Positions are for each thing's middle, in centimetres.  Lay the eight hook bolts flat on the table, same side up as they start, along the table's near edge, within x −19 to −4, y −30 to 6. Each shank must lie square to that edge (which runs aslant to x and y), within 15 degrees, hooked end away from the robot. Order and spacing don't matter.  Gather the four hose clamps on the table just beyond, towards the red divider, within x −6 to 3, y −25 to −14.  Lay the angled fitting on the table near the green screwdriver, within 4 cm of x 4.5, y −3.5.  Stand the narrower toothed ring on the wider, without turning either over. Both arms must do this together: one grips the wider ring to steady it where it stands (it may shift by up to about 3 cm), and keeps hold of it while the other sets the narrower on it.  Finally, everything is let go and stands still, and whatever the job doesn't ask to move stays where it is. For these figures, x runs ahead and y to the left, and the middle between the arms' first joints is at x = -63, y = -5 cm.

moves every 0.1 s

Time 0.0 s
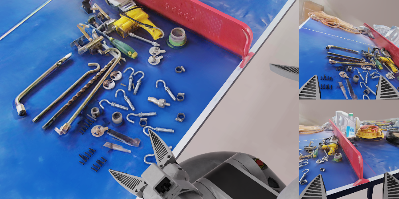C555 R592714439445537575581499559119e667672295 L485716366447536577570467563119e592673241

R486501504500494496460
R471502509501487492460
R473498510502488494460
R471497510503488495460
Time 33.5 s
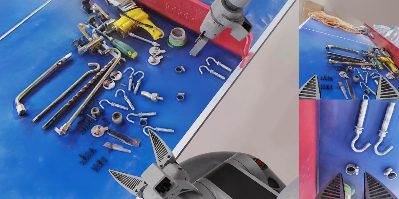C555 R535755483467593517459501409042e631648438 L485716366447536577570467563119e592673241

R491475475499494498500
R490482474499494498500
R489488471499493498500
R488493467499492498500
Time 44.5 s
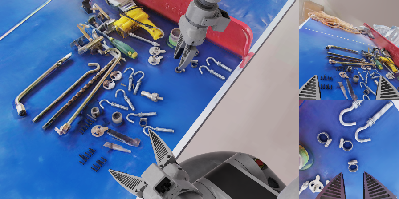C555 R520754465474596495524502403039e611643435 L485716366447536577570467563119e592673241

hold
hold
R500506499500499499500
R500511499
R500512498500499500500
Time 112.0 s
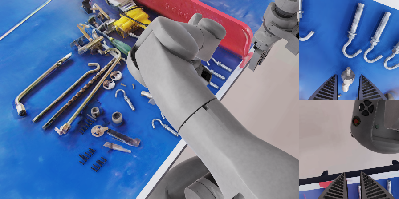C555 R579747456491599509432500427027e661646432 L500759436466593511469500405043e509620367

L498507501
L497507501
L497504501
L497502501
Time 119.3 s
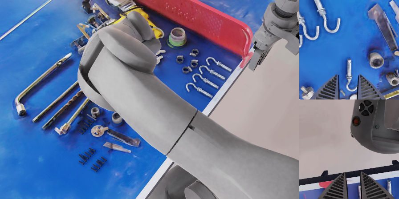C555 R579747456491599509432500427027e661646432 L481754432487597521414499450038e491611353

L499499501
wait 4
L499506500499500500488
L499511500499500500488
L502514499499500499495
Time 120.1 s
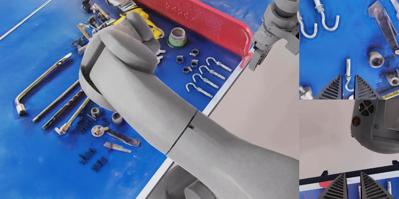C555 R579747456491599509432500427027e661646432 L481755432487597521414499449024e491612354

L502513498
L501510499
L501509499
L500508500
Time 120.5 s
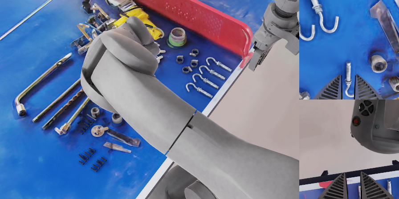C555 R579747456491599509432500427027e661646432 L481759432487597521414500449025e491615355

L500507500
L500507500
L501506500
L501504500
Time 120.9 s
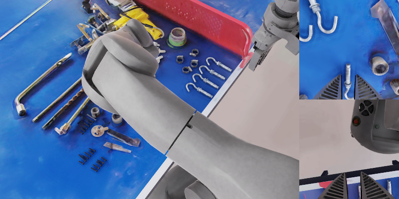C555 R579747456491599509432500427027e661646432 L481761432487597521414500449025e492616355

L501502500
hold
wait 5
L499501500500500500475
L499500500500500500475
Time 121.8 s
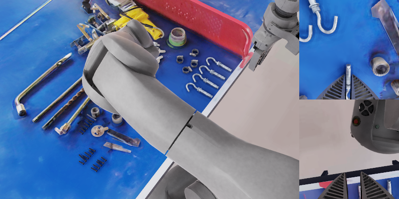C555 R579747456491599509432500427027e661646432 L481761432487597521414500449009e492616355

L500500500500500500491
L501500499500500500493
L500500500500500500493
L500500499500500500493
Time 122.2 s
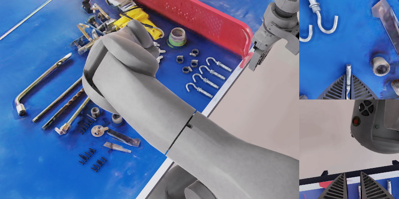C555 R579747456491599509432500427027e661646432 L481761432487597521414500449008e492616355

L500486499
L500472499
L513470501500497500493
L528476503501494500493
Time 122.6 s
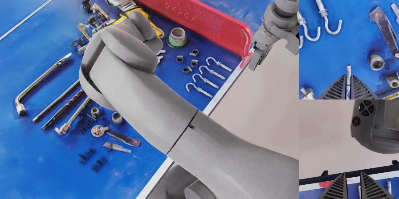C555 R579747456491599509432500427027e661646432 L484753431486597520415499447008e492611353

L532482504501493500493
L533489504501492500493
L536495504500492500493
L539498502500492500493
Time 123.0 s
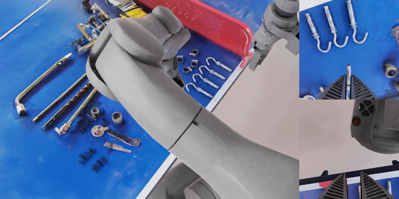C555 R579747456491599509432500427027e661646432 L497749432484597519422499438008e494608355

L526500501500495500493e502504504
L526501500500495500493e502506504
L531502500500493499493
L540502500500491499493
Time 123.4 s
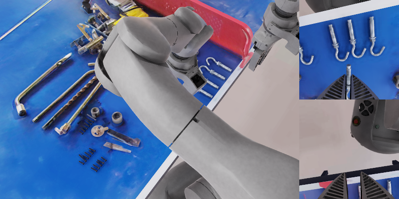C555 R579747456491599509432500427027e661646432 L508749433482597518427499431008e497610357

L525501500500495500493
L526501499500495500493
L532501500500492500493
L540501500500492499493
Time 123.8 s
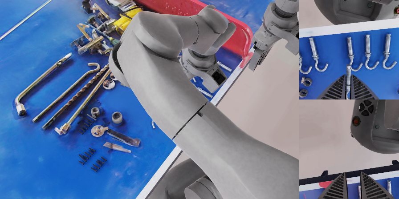C555 R579747456491599509432500427027e661646432 L519749433480597517434500425008e502611361

L526502499499495499493
L521509498499496500493
L520513499500495500493
L523514499500495499493
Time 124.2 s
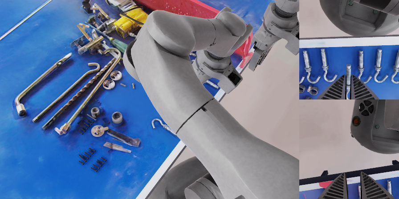C555 R579747456491599509432500427027e661646432 L527753433479597515439500421008e507614365

L518512499499496499493
L515510499499497500493
L510506499
L506506499
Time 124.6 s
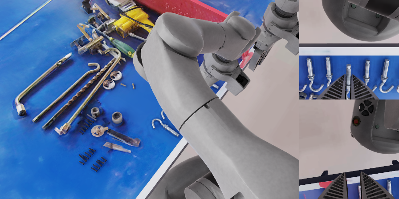C555 R579747456491599509432500427027e661646432 L532756433479597514441499419008e510618367

L502507499
L501508499
L501507499e505500502
L501506500e506500502
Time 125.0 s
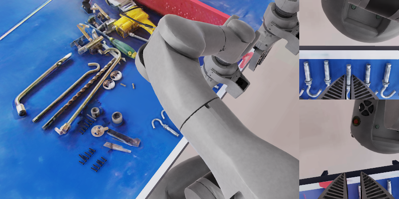C555 R579747456491599509432500427027e661646432 L532759433479597514441499419008e511619368

L501505501
L500505500
L501505499
L501503500
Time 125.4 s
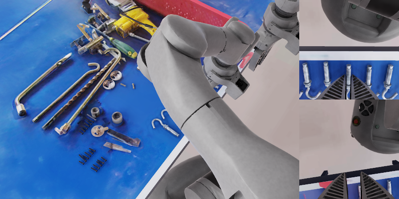C555 R579747456491599509432500427027e661646432 L532761433479597514441499419008e512620369

hold
hold
hold
R500500500500500500519 L500500500500500500529
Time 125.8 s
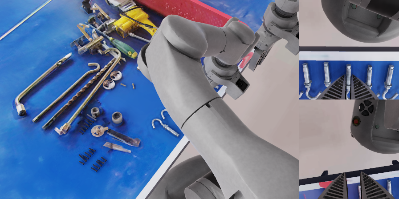C555 R579747456491599509432500427031e661646432 L532761433479597514441499419010e512620369

R500500500500500500519 L500499500500500500529
R500500500500500500512 L500485500500500500523
L500472499
R485501495502494502500 L488471499501505501500
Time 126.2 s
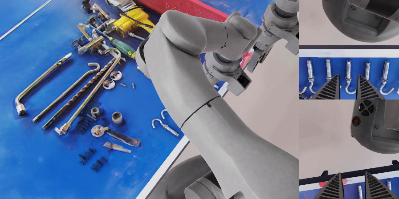C555 R579747456491599509433501426045e661646432 L532755433479597514440499420035e511616367

R471502490504489505500 L476478497502511502500
R469503487503489505500 L475484497503512503500
R469504487503489505500 L474489497503513503500
R465503487504488506500 L472495497503514503500
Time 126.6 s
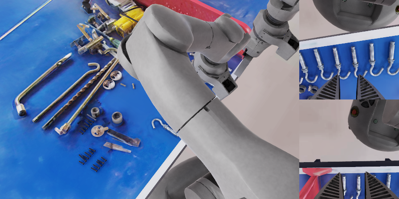C555 R567748453482598513445501416045e658647433 L522751432478595522428499431035e505608362

R469503486503489506500 L474497497503513502500
R469503486502489506500 L475496497503513502500
R466504486503488507500 L472496496503514502500
R468503487503489506500e492513500 L475497496503513502500
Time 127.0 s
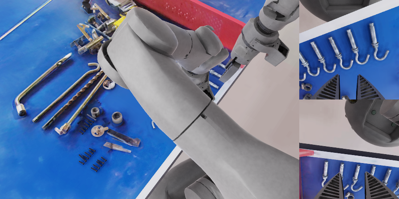C555 R553748449471595514459501409045e655650434 L511750430480593530416499446035e498605356

R469503485502489506500e491514500 L475497496503513501500
R470506482501487506500 L473497496503514501500e480494479
R473505484501488505500 L474497496503512502500e482495481
R471502486501489506500 L474498494503512501500
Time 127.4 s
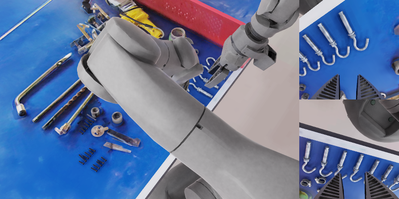C555 R541749444461592511474501403045e651653434 L501750429485592537407500463035e492603350

R466501485501488507500 L473498495504514501500
R469501487501489507500 L475497496504512501500
R469500487500489507500 L476496496504513501500
R466500487500488507500 L473497496504514501500
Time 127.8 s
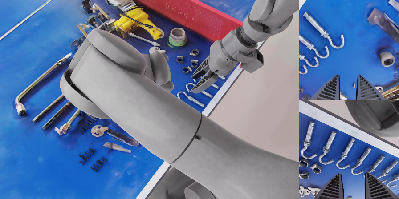C555 R529749439451587506491501400045e648656435 L491750427492589544402500482035e487601343

R468500488500490507500 L473497496503512501500
R468500487500489507500e489513498 L473497497503512500500
R467501486499488507500e488514498 L471497497504514500500e482507477
R471503485499490506500 L472497497504512500500e481510476
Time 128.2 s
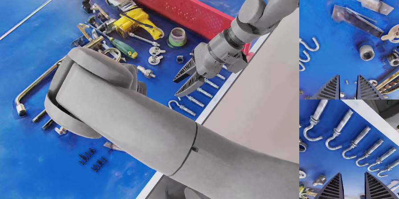C555 R516749435443582498506501400045e643659434 L481749426501587550400500502035e482602337

R470502486499489507500 L472500494504511499500
R466501485498487508500 L470501493504513500500
R470501487498489506500 L472500496504511500500
R470501487498490506500 L473498498504511499500e486518483
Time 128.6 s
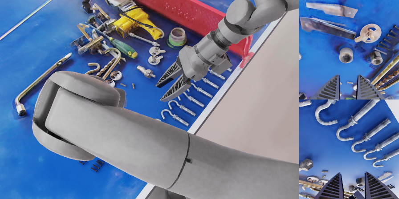C555 R503748431437576487522501402045e637662434 L471749425511584553402500520035e477607331

R467501485498488507500 L471499496504513499500e485523482
R470502486498489507500 L470503491503511499500
R469502486498489506500 L472505494503511499500
R469502486497488506500 L473505497504513499500
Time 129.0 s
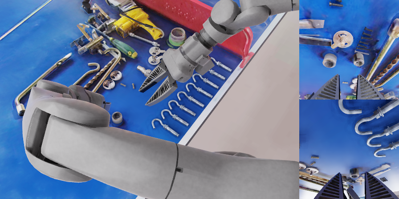C555 R491748426433570474537501407045e629665433 L461749423522581554407500537035e473615328

R470501486497489506500 L474506496503512499500e495533504
R483503491499494504500 L485506497502507500500e496523501
R488508492499496502500 L492507494
R489511493498495502500 L499503497
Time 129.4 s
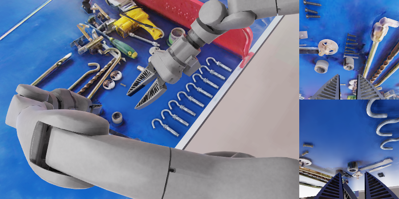C555 R483749423432565467545501411045e620669430 L456750422527579555411500545035e472623330

R488511493498495502500
R490510493499496502500
R492508494500497502500
R495506494500497501500
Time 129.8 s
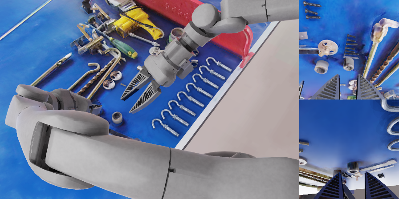C555 R480752422432563463549502413045e615672427 L456751422527579554411500545035e472623329

R496506495499497501500
R496506496
R496506496499498501500
R496504496
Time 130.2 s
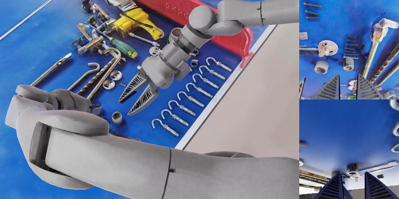C555 R478754421432562460551501414045e611674425 L456751422527579554411500545035e472623329

R496503497500498501500
R498502497
R499501498
hold
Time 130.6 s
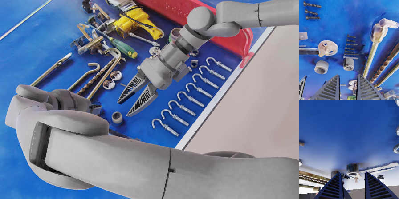C555 R477754420432561460552501415045e610675424 L456751422527579554411499545035e472623329

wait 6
R495504496 L500506500
R491508494 L500511500
R490509492 L501512501
R491507493 L501508502
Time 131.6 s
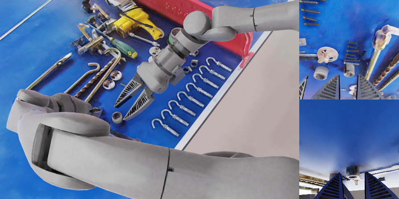C555 R474757419432561460552502415045e606676421 L456755421527580554411500545035e472626330

R493505494 L501506502
R495504495 L500504503
R496504496 L500504504
R496504497 L501503504
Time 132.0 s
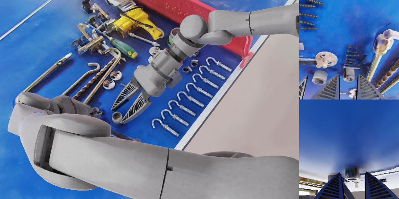C555 R472759417432561460552501415045e604677419 L455757421527580554411500545035e472628331

R496504497 L501503503
R496503497 L501502504
R497502497 L501501504
R498501498 L500499504
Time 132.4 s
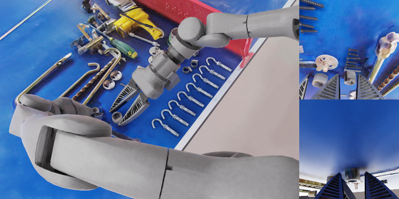C555 R471760416432561459552501415045e602678418 L456759420527580554411500546035e472629332

L500498504
L500498504
L501498504
L501497504
L501498503
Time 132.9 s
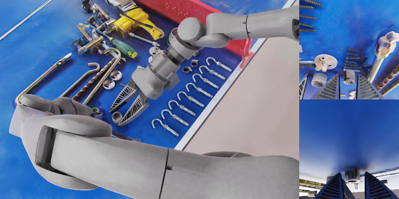C555 R471760416432561459552501415045e602678417 L456759421527580554411500545035e472629332

L500499502
L500499502
hold
hold
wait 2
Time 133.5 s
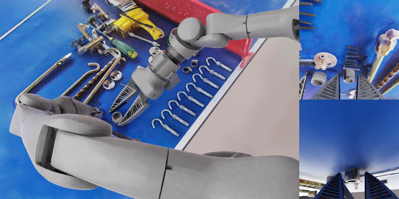C555 R471760416432561459552501415045e602678417 L456758422527579554411500545035e473629332

R500500500500500500476 L500500500499500499477
R500500500500500500476 L500500500499500499477
R500500500500500500488 L500502498499500500489
R500500500500500500491 L500501498500500500491
